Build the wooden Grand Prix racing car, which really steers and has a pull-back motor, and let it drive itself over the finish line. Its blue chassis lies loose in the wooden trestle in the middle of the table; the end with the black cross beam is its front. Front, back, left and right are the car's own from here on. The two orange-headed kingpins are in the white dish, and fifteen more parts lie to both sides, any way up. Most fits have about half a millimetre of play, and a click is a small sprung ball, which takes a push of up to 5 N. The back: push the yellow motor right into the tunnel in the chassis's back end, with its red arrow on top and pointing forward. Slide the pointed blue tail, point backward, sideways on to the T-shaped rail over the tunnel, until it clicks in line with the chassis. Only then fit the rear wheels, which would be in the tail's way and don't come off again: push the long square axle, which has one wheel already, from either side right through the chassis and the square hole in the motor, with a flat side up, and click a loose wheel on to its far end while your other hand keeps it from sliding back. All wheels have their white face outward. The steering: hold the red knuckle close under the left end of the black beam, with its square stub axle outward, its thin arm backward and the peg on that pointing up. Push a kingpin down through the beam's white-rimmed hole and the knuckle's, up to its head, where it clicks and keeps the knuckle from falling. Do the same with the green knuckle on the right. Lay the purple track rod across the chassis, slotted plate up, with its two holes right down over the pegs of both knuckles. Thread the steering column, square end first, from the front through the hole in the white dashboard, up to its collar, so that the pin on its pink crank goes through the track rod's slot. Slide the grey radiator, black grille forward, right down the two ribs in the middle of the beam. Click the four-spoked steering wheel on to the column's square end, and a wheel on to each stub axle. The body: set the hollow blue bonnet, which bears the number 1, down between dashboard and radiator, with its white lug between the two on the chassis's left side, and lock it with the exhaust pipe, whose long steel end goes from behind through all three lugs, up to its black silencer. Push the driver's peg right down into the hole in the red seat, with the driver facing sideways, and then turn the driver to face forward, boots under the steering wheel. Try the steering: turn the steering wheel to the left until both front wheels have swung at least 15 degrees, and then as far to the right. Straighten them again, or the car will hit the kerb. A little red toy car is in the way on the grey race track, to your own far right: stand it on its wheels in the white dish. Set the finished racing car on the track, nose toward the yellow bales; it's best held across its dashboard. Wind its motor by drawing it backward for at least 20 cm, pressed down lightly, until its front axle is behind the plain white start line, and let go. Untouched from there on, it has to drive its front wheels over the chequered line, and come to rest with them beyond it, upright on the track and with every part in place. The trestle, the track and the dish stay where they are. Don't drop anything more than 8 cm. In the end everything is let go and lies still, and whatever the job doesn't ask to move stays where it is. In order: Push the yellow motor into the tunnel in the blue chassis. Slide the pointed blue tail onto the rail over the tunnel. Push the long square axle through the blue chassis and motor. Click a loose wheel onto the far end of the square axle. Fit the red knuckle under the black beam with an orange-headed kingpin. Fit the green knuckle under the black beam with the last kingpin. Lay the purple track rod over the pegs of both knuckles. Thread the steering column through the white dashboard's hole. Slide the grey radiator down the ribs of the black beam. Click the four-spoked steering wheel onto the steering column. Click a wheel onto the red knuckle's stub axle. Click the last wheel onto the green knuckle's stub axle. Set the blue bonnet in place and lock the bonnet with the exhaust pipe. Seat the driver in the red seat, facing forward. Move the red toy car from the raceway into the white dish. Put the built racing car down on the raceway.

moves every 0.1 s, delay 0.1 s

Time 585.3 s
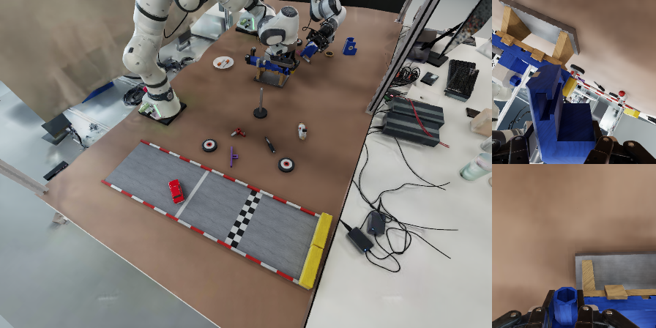C556 R553691536511596524410500543029e446570490 L590677572441520421574553458061e577580693

R498503503 L491498496509486522490
R498503503 L491497496508486522490
R498503503 L492497495508487522490
R498503503 L492497495507487522490
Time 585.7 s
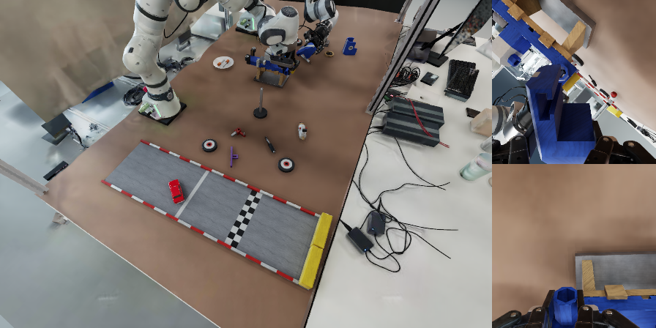C556 R553691536511596524410500543029e446570490 L587678571449515415565572474061e577579694

R498503503 L493497494506487522490
R498503503 L493497494506487523490
R498503503 L493497494505487523490
R498503503 L493497493505487523490
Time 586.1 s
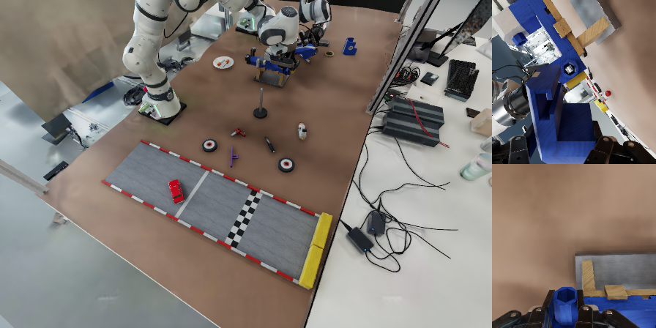C556 R553691536511596524410500543029e446570490 L584678569459509409548587487061e576578695

R498503503 L494497492504487523490
R498503503 L494498492504487524490
R498503503 L494498490503487524490
R498503503 L494499489502487524490
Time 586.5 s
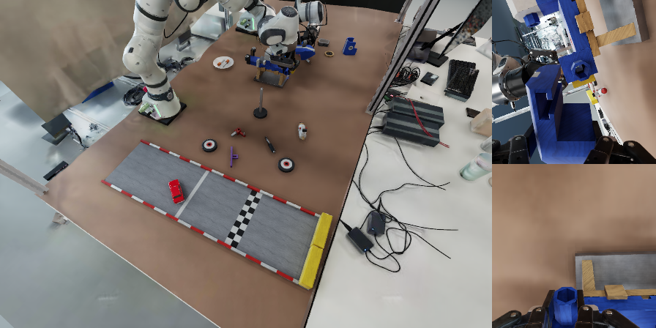C556 R553691536511596524410500543029e446570490 L581678567470506405528596497061e576578695

R498503503 L494502486501488524490
R498503503 L494504484500489522490
R498503503 L497505485499492516490
R498503503 L499506485498495511490
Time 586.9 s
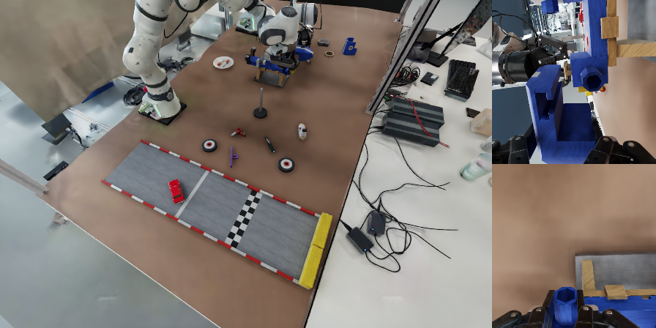C556 R553691536511596524410500543029e446570490 L578679565479503402507600501061e577579695

R498503503 L502505486497497506490
R498503503 L504505485497497504490
R498503503 L504505483497498503490
R498503503 L504504481497498502490e505515488
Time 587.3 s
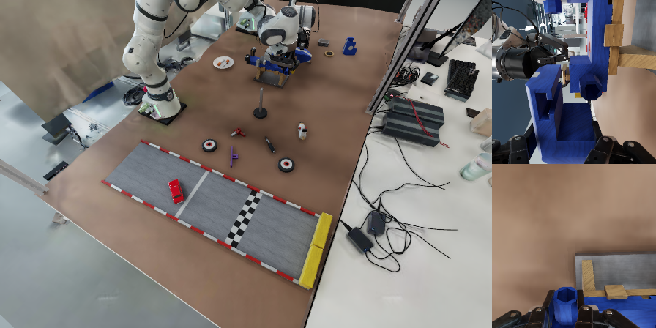C556 R553691536511596524410500543029e446570490 L576681564481502402502600501061e578581694

R498503503 L504505480497498501490e505515487
R498503503 L504504481497498500490
R498503503 L505504483
R498503503 L507504486
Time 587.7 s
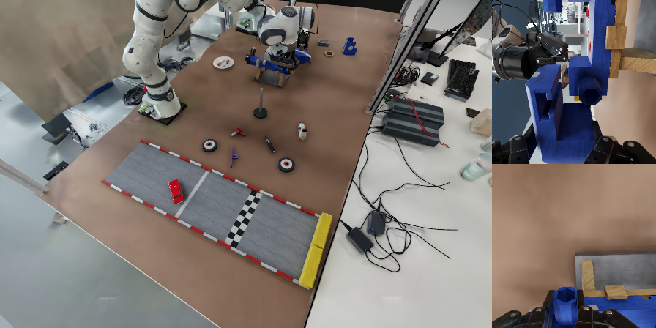C556 R553691536511596524410500543029e446570490 L575681562482501402500600501061e579582693

R498503503 L509504487
R498503503 L509503488
R498503503 L508503488
R498503503 L506503489
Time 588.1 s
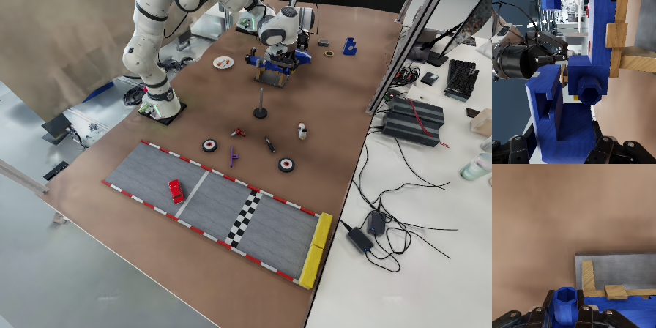C556 R553691536511596524410500543029e446570490 L576682561482501402500600501061e579583692

R498503503 L504502492
R498503503 L502500496
R498503503 L501498499
R498503503 L501497501
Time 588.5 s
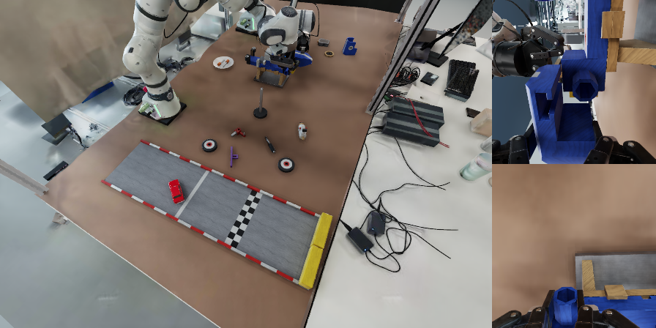C556 R553691536511596524410500543029e446570490 L577683558483500401501600500061e580585691

R498503503 L500496502
R498503503 L500497502
R498503503 L499497502
R498503503 L499498503
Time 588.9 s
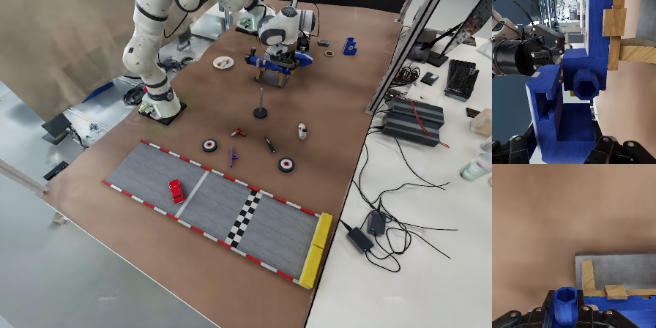C556 R553691536511596524410500543029e446570490 L577683558483499401501600499061e580585691

R498503503 L499499503
R498503503 L499499503
R498503503 L498498501
R498503503 L497498499
R498503503 L496498496
R498503503 L495498493
R498503503 L494498492
R498503503 L494499491
R498503503 L495500492
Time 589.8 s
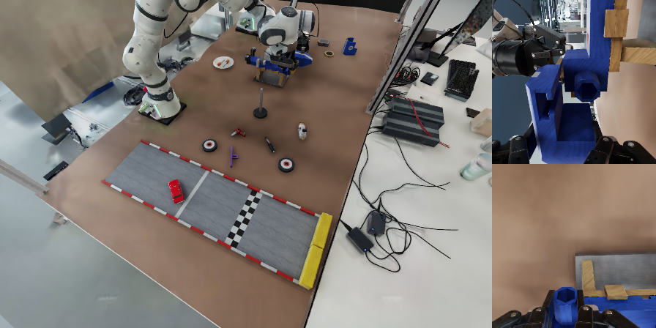C556 R553691536511596524410500543029e446570490 L576683557483499401501600499061e580585690

R498503503 L497501492
R498503503 L498502492
R498503503 L499502493
R498503503 L499502493
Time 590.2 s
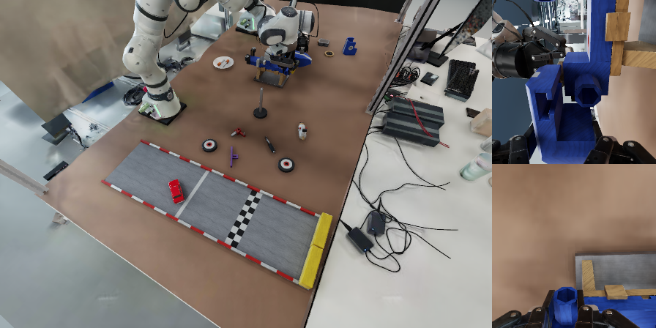C556 R553691536511596524410500543029e446570490 L575682557483499401501600498061e579585689

R498503503 L500502494
R498503503 L500502494
R498503503 L500502494
R498503503 L500502494
R498503503 L500503495
R498503503 L500503496
R498503503 L500504498
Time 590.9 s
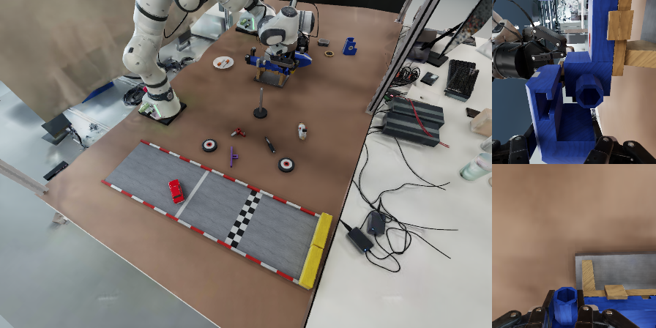C556 R553691536511596524410500543029e446570490 L575682556483498402501600498061e579586689

R498503503 L501503499
R498503503 L500503500
R498503503 L500501500
R498503503
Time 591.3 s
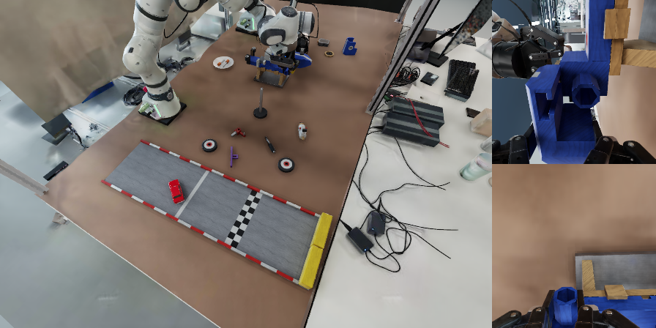C556 R553691536511596524410500543029e446570490 L576683555483499401501600498061e580587689

R498503503
R498503503
R498503503
R498503503
R498503503 L500500499
R498503503 L499500497500499501490
R498503503 L497499495
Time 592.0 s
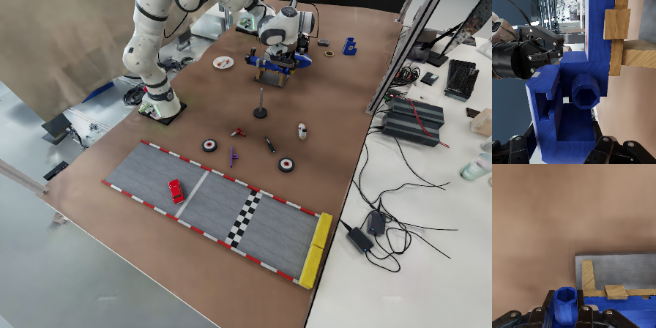C556 R553691536511596524410500543029e446570490 L575683555483499401501600499061e580587689

R498503503 L496499493
R498503503 L496500494
R498503503 L495500492
R498503503 L494499491
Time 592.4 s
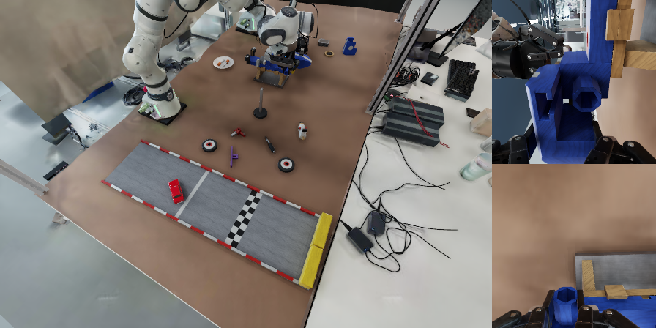C556 R553691536511596524410500543029e446570490 L575683554484499401500600499061e580587688

R498503503 L494499491
R498503504 L493498490
R499503505 L493498489
R499503505 L493498491
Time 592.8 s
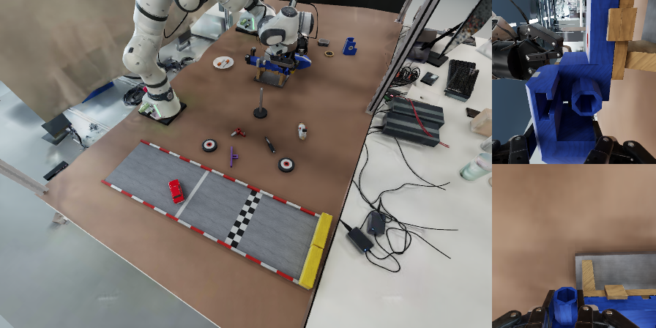C556 R553691536511596524410500543029e446570490 L574683552484500401500600500061e580587687

R499503505 L494498492
R499503506 L494498493
R499503506 L494498494
R499503506 L495498495
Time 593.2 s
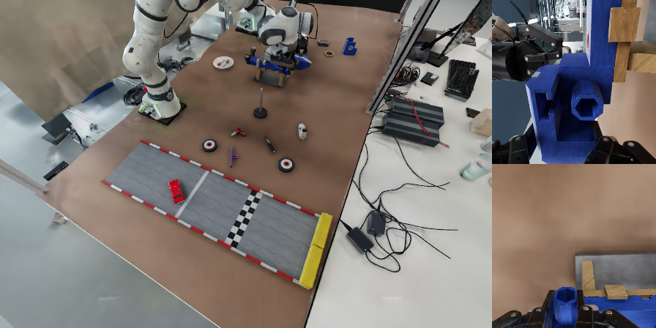C556 R553691536511596524410500543029e446570490 L574683551484500401500600500061e579588687

R499503506 L495498496
R499503506 L495498496
R499503506 L495498496
R499503506 L495498496
R499503506 L496498497
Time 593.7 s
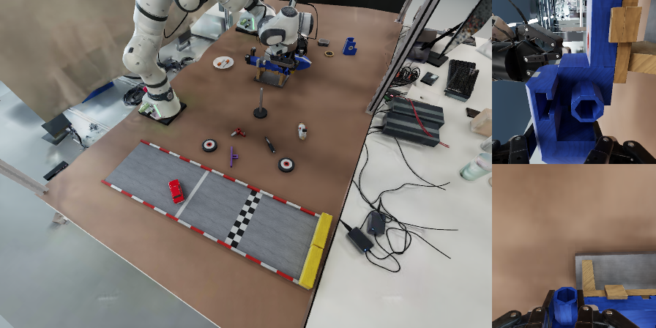C556 R553691536511596524410500543029e446570490 L573683550484499401500600499061e579588686

R499503506 L496498498
R499503506 L497498499
R499503506 L497498499
R498502503 L498499500
R497500499500500500490 L499499500
R497500499
R497500499
R497500499 L499499500500500500514
R497500499 L499499500500500500510
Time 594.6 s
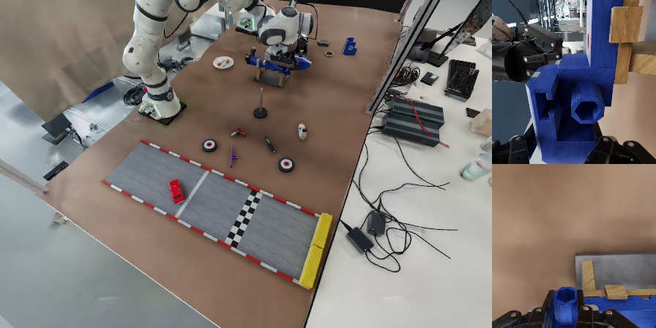C556 R553691536511596524410500543029e446570490 L573683550484499401500600499061e579588686

R497500499 L499499501500500500510
R497500499 L501500501500500500505
R497500499 L507503505
R497500499 L511504506
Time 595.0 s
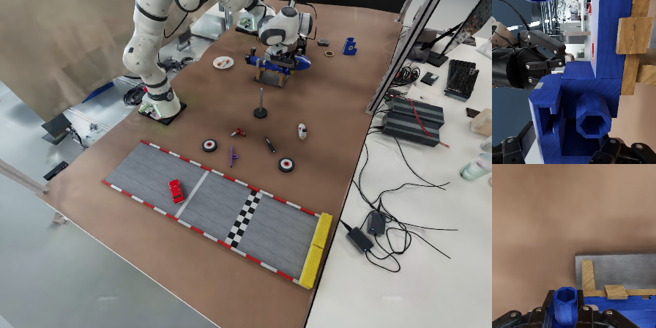C556 R553691536511596524410500543029e446570490 L571682549483499401500600499071e579588685

R497500499 L510504506
R497500499 L508503505
R497500499 L504501504
R497500499 L501500502
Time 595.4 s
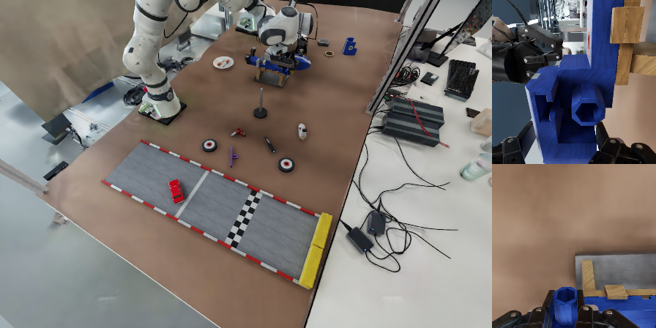C556 R553691536511596524410500543029e446570490 L573683550484499401501600499071e579588686

R497500499 L498499501
R497500499 L497499501
R497500499 L497500501
R497500499 L500500516
R497500499 L502500531
R497500499 L503500534
R497500499 L504498538502505495500
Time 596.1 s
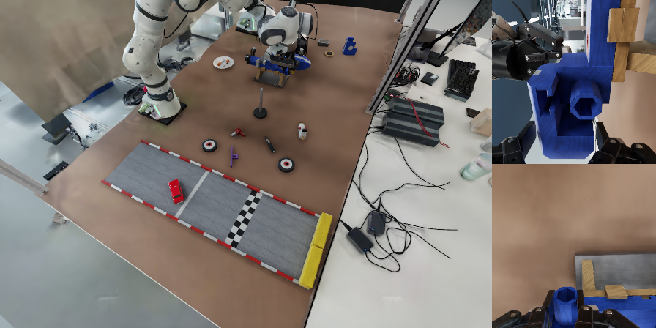C556 R553691536512596524410500543029e446570490 L575684554486499401499600499071e580587688

R497500499 L502497537504509490500
R497500499 L499495529507513485460
R497500499 L497494522509516483460
R497500499 L495494517511517481460
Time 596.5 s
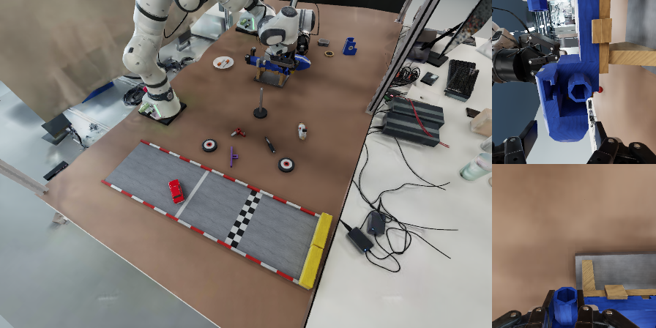C556 R553691536512596524410500543029e446570490 L576683563477503403510600501058e578582692

R497500499 L494497514513518480460
R497500499 L495498512514517479460
R497500499 L496499510514517479461
R497500499 L498499508514517478471
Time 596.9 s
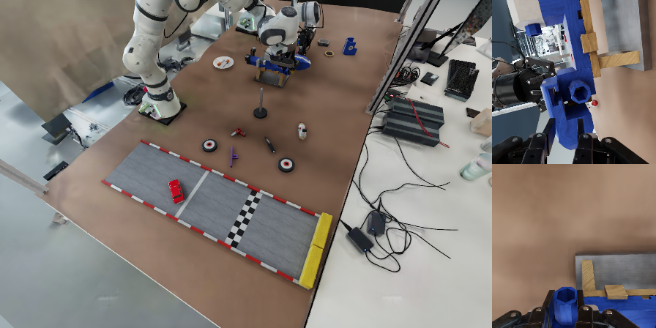C556 R553691536512596524410500543029e446570490 L574681567463517409528596506019e572575692

R497500499 L500499507514517478481
R497500499 L501499506513516478491
R497500499 L502498506513516478500
R497500499 L503498506512515478500
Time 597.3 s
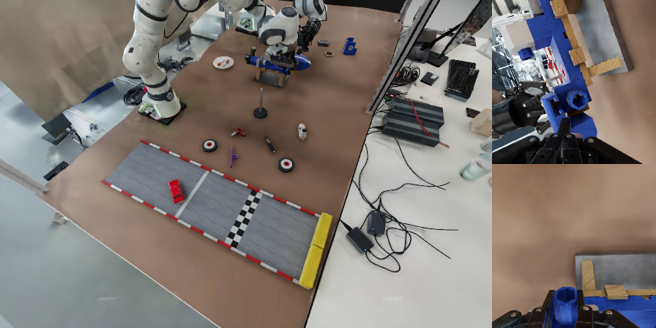C556 R553691536512596524410500543029e446570490 L573680569452534419547588509000e565568691

R497500499 L504498505512515477500
R497500499 L504497505512515477500
R497500499 L504497504512515477500
R497500499 L505496503511515477500
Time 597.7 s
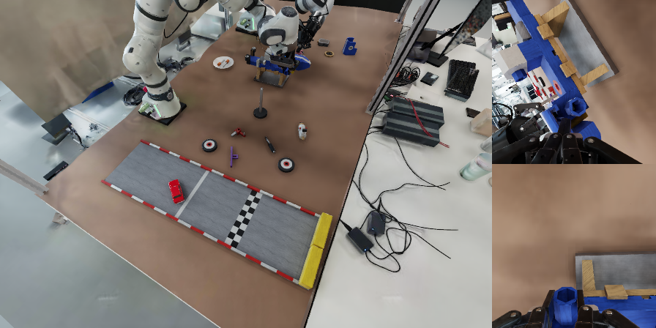C556 R553691536512596524410500543029e446570490 L571679571448551432564576507000e559564689

R497500499 L506495502511514477500
R497500499 L506495501510514477500
R497500499 L506495501510514477500
R497500499 L506495500510514477500
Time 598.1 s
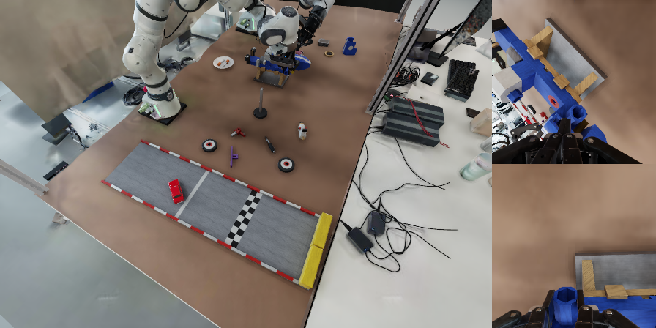C556 R553691536512596524410500543029e446570490 L570677572449567446579562502000e553560687

R497500499 L507494499510515477500
R497500499 L507494497509515477500
R497500499 L506493496508515477500
R497500499 L505494495508515478500
